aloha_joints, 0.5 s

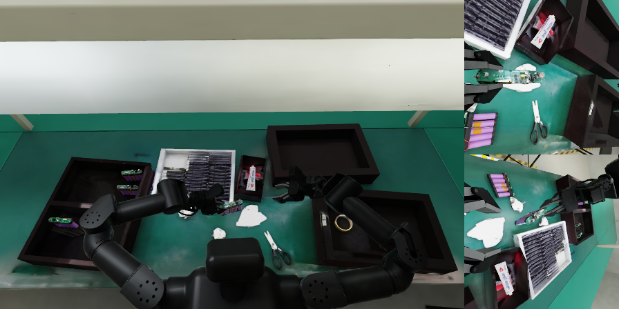R joints -96 -82 95 -120 -66 30 42, 415 -197 309, 18 75 -64, 96 -28 -5, 56. L joints -93 56 -101 -124 77 41 -6, 392 45 214, 18 -62 -77, -96 -27 0, 21. Camera -94 1 1337, 57 0 -82, -1 -100 0
[-1.618, 0.970, -1.759, -2.166, 1.342, 0.709, -0.113, 0.20, -1.682, -1.429, 1.661, -2.094, -1.152, 0.526, 0.735, 0.53]

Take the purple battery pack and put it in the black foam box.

[-1.618, 0.970, -1.759, -2.166, 1.342, 0.709, -0.113, 0.04, -1.833, -1.330, 1.683, -2.145, -1.082, 0.606, 0.865, 0.53]
